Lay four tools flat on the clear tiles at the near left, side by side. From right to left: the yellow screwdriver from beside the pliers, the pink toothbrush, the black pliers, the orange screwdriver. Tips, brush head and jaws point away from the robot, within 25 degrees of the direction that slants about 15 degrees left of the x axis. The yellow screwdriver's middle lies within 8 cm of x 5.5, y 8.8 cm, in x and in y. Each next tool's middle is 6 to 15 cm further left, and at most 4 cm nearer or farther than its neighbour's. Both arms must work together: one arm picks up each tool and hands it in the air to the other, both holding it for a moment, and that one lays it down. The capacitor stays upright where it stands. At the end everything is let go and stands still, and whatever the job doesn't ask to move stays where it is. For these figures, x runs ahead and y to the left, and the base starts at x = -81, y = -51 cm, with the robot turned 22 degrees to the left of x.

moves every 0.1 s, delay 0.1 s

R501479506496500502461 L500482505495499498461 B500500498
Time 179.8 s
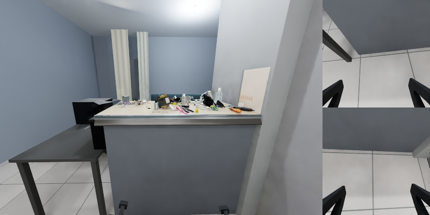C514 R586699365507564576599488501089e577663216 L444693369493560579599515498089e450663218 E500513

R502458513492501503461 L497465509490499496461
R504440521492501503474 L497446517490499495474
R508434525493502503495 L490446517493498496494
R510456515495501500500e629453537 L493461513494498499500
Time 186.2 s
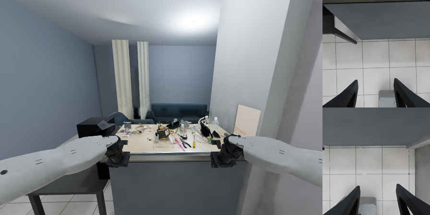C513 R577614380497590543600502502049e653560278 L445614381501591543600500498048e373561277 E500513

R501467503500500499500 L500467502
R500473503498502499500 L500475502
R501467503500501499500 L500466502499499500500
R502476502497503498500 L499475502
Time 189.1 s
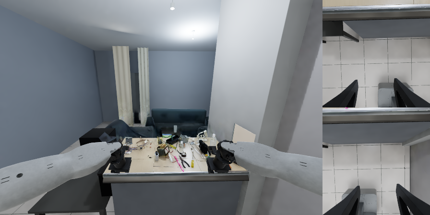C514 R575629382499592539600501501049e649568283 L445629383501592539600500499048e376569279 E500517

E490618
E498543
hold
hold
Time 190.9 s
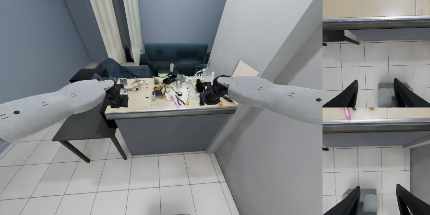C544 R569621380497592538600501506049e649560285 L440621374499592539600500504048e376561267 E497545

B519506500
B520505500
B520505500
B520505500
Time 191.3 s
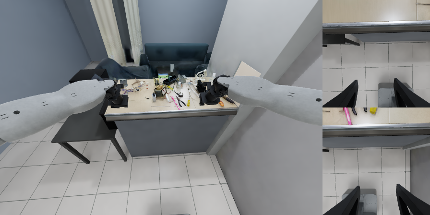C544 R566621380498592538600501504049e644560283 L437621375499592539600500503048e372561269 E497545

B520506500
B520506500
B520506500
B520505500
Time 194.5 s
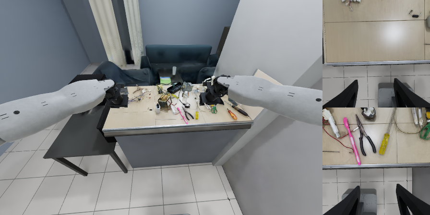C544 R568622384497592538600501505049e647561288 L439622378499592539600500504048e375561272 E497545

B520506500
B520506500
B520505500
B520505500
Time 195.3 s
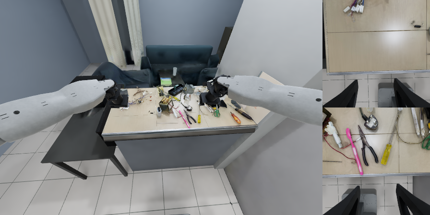C545 R569627383497592538600501506049e648566287 L439627377499592539600500504048e376566270 E497545

B505502500
hold
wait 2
R501506503501502500493
R503512505501503500493
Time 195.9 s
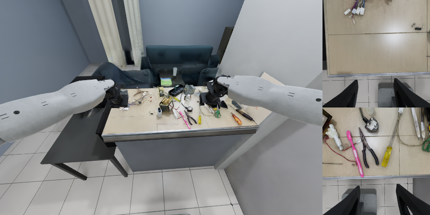C544 R574620382498592539600501505048e652559286 L444620376499592539600500504048e380559269 E497545

R505525508501505500495
R505534510501506500500
R505535510501506500500
R504535509500506500500e492525502
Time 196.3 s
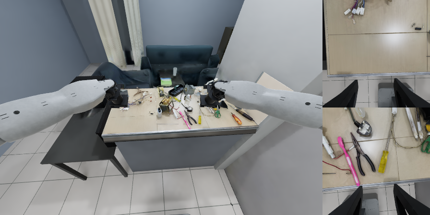C544 R577629386501591541600500497042e651563287 L444620376499592539600500504048e380559269 E497545

R504533511501506501500e491528502
R505538512501507501500
R504530505500504500500
R502528504500504500500
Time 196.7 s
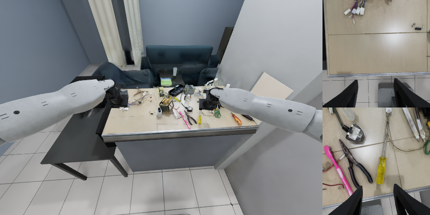C544 R580642390505590543599500488042e648572288 L444620376499592539600500504048e380559269 E497545

R502525509501505500500
R503524513502505500500e488520503
R500520507501503501500e491518501
R500522502500503501500
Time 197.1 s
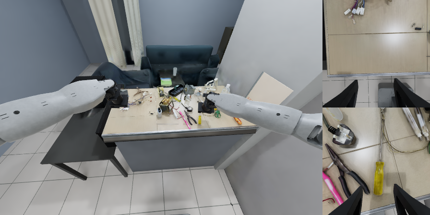C544 R582650394508589544598500482042e645577289 L444620376499592539600500504048e380559269 E497545

R502520502499503500500
R501513505
R499508505501502501500
R498507503
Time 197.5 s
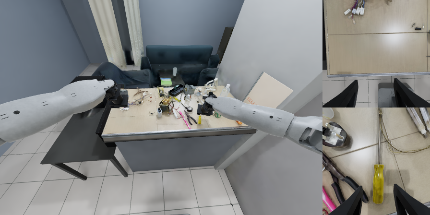C544 R583657395510590543598500478042e642581289 L444620376499592539600500504048e380559269 E497545

R499507502
R499507503500501500500
R500506503
R499506503500501500500
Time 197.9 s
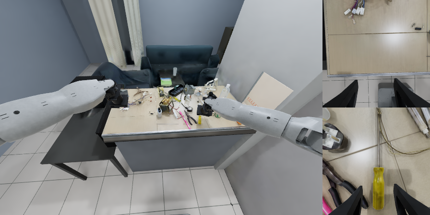C544 R584660396510589544597501476042e641582289 L444620376499592539600500504048e380559269 E497545

R499504501e497507499
R498502501e498506498
R497502498
R498501499
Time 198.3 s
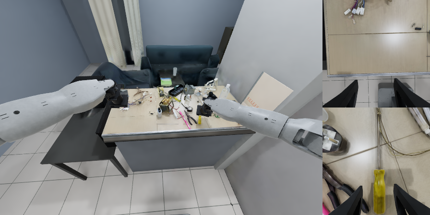C544 R584661397510589544597501475042e640584289 L444620376499592539600500504048e380559269 E497545

R498499500
R498499500
R499499500
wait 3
R500502501
R501504501
R501505501
R501507501
R501509501
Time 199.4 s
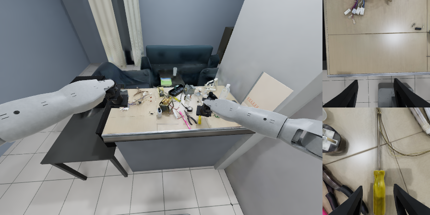C544 R584662398511589544597501475042e640584290 L444620376499592539600500504048e380559269 E497545

R501508501
R501507501
R501507501
R501507501
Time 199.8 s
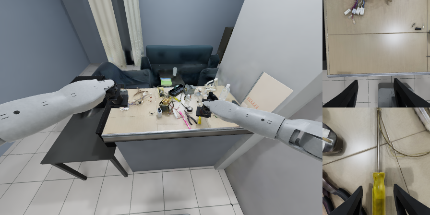C544 R584665398511589544597501475042e639586290 L444620376499592539600500504048e380559269 E497545

R500508500
R499508499
R499507499
R499508500
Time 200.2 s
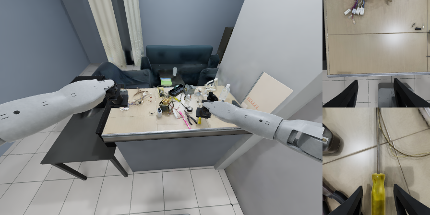C544 R584668398511589544597500475042e638587290 L444620376499592539600500504048e380559269 E497545

R500508500
R500507500
R500507500
R500508500
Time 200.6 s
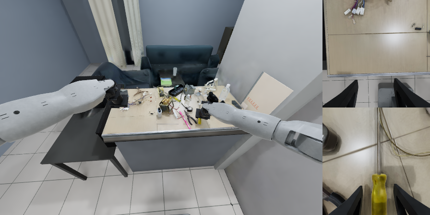C544 R584671398511589543597500476042e637588290 L444620376499592539600500504048e380559269 E497545

R500507500e498507497
R500508499e498507497
R500510498
R500508499
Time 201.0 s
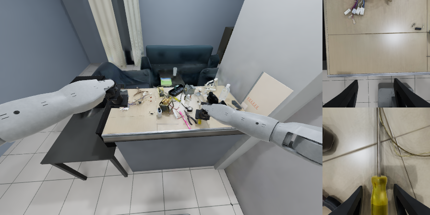C544 R584673398511589544597501475042e637590290 L444620376499592539600500504048e380559269 E497545

R499506500
R500508500
R499510500
R500509499
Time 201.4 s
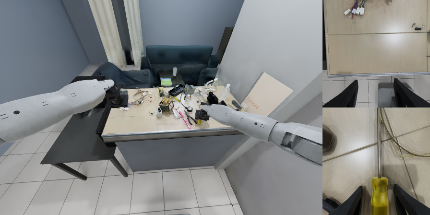C544 R584674399511589544597501475042e636590290 L444620376499592539600500504048e380559269 E497545

R500500500
R500500500
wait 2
R502499498 L511501499502502493500
R504496495 L522502498505503486500
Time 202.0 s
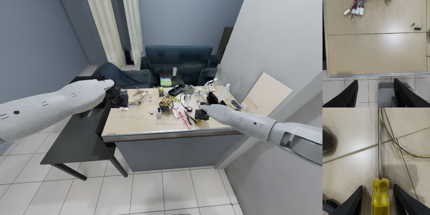C544 R584674399510589544597501476042e636590290 L445620376500592539600498503048e380560269 E497545

R503496496500500500460 L525504496506504483500
R503497498500500500460 L521507494505504483500
R504498500500500500473 L520507494505504483500
R503499500500500500479 L521506495505503483500
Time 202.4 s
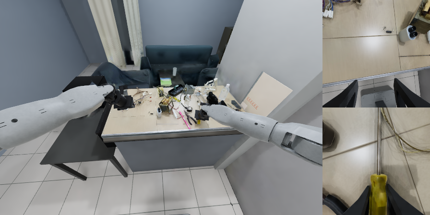C544 R583674398510589544597501476022e636590290 L457621375525585546596474495048e378563265 E497545

R503499500501500500479 L523505495505504483500e497520488
R503498500500500500479 L523506495505504483500e498522489
R503498500 L526508495505504482500
L525514492504504482500
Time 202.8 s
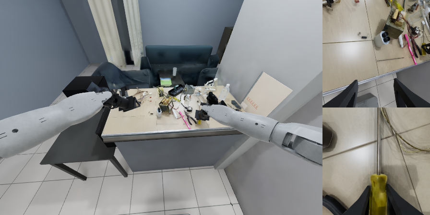C544 R584674398510589544597501476022e637590290 L468620375548572551586452486048e377569261 E497545

R500498499497500501490 L523512493504504484500
R501497498494500501490 L523507495505504483500
R502497496494500502490 L523505497505504483500e505523495
R504497494495500501490 L524505497505504483500e507526497
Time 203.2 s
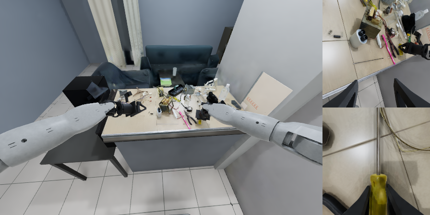C544 R585673397509591540597501476022e637589290 L477623373567554551571434477048e378575259 E497545

R505498488497500501490 L528509495505505482500
R507498484 L530514493504505482500
R505498479498499500490 L527513494503505483500
R503499477 L526507497505504483500
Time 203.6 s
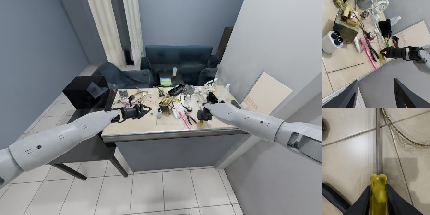C544 R586672393508593536597501477022e640588288 L488624371581531550551420467048e381584259 E497545

R497499473498497501490e514504484 L527506497505504483500e517530503
R492499470499496501490e515504483 L528505497505504483500e520533504
R491502466498493501490 L529509495504505482500
R492502466498492500490 L529513493504505483500
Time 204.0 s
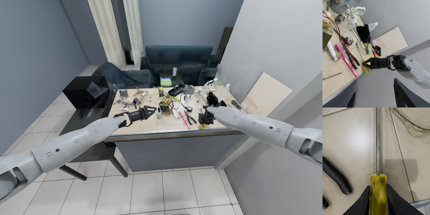C544 R585672383506594535598501481022e645589282 L497623371588505546527414457048e387594260 E497545

R496498480499495500490 L518509496502503490500
R495497483499495502490 L516505498502502491500
R494498483499495502490 L517500499503503490500
R492498480499495503490 L514501501504502489500
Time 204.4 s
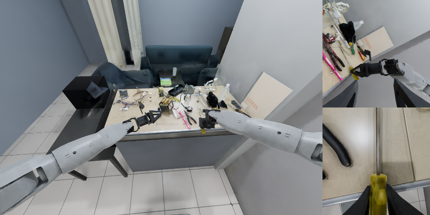C544 R583672374502594534599502488022e650588278 L505626369590488541510412453048e394602263 E497545

R496499488500497502490 L512504499502501494500e514516501
R497499490500497502490 L508504498
R496498491500497502490 L502502499
R495498490499497503490
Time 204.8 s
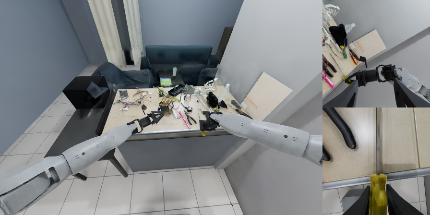C544 R581671369498594533600505493022e652587275 L510627369590480539502413450048e398607264 E497545

R496498491499498502490 L498499501
R497498492500498502490 L499499501
R496498492500498502490
R496499491499498503490
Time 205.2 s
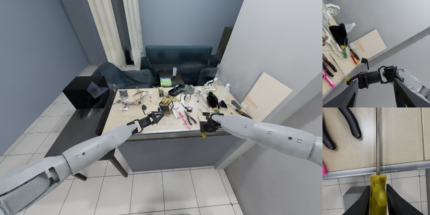C544 R580671366495594533600507495022e654586274 L510627369590480540503413450048e398607264 E497545

R498499495
R499499497
hold
R498499499
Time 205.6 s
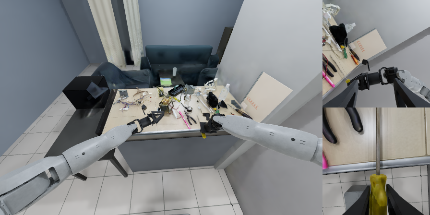C544 R580671364493594532600509497022e655586272 L509627369590480540503413450048e398607264 E497545

R498499499
R498499499
R498499499
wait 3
R493486500503498507490
R487472499505497514490
R493474500505498510490
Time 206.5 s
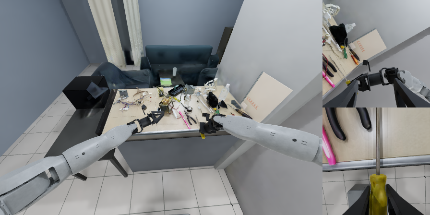C544 R576669363485593532599516500022e656585271 L509627369590480540503413450048e398607264 E497545

R498474502505499510490
R492469502506498514490
R491475500504498511490
R495474501504498510490e508499486
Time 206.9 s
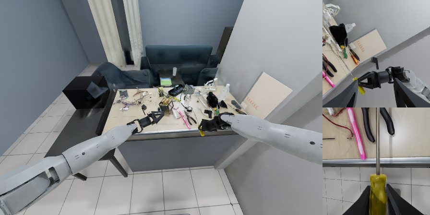C544 R572658362467587537594534505022e661582266 L509627369590480540503413450048e398607264 E497545

R491470502505498513490e509500484
R490479498504498511490
R494482496504498510490
R489474498505497514490
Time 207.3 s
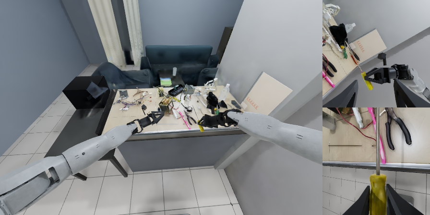C544 R568647363453578541587548510022e664581261 L509627369590480540503413450048e398607264 E497545

R492478499504498510490
R490479505505499511490
R481477508506497515490
R472478510507496518490
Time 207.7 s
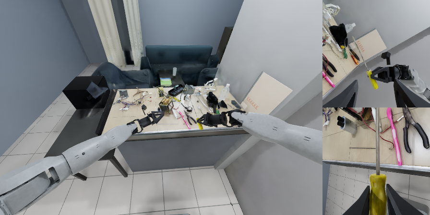C544 R563639363438565543577562517022e666580259 L509627369590480540503413450048e398607264 E497545

R470484513506497517490e488521506
R478493509503498510490e489520505
R474497507503497512490
R469497509505497515490
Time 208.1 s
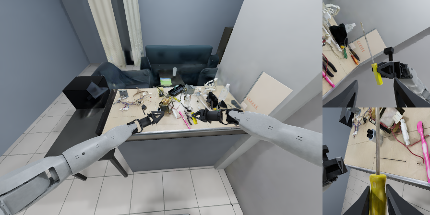C544 R554631367424548545562574525022e663585260 L509627369590480540503413450048e398607264 E497545

R477497509504499511490
R473494509504498511490
R469488512505496515490
R479490514504498511490
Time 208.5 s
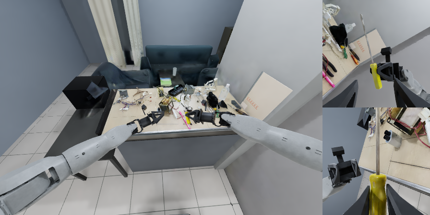C544 R544630369416531543547583531022e658592263 L509627369590480540503413450048e398607264 E497545

R474493512504498511490e479524510
R468490510505497515490e474528510
R477496510503498511490
R471500506503497511490
